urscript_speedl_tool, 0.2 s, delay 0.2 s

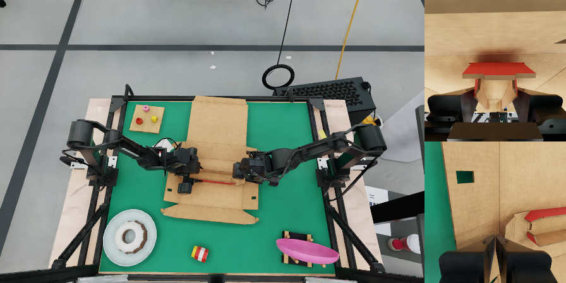R 136 984 267, -33 94 3, -94 -34 10, 0. L -55 997 287, 71 71 -7, 11 -1 99, 45. Camera 1012, -1 91 40, 100 1 0

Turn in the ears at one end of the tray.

speedl(in_tool([-0.004, 0.019, 0.003, 0.00, 0.00, 0.00]), a=5) # right
rq_move(255) # right
speedl(in_tool([-0.012, 0.003, -0.002, -0.01, -0.03, -0.01]), a=5) # left
rq_move(127) # left
